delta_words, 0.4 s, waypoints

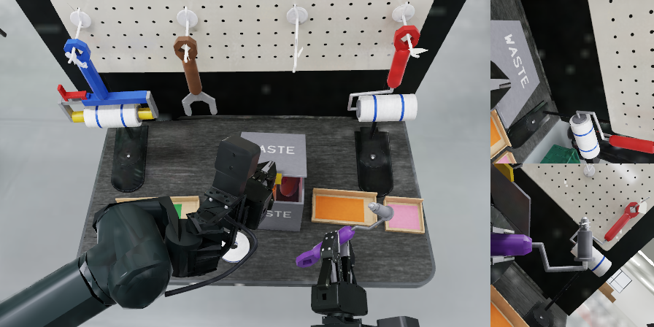R 124 711 264, 6 -8 99, 70 71 1, 22. L 7 623 360, 44 47 77, 87 0 -50, 0. Camera 865, -5 85 52, 100 5 0

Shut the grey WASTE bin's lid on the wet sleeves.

R right 0 tipaway 0 close 22 L left 3 down 44 near 18 tipnear 2 tipleft 1
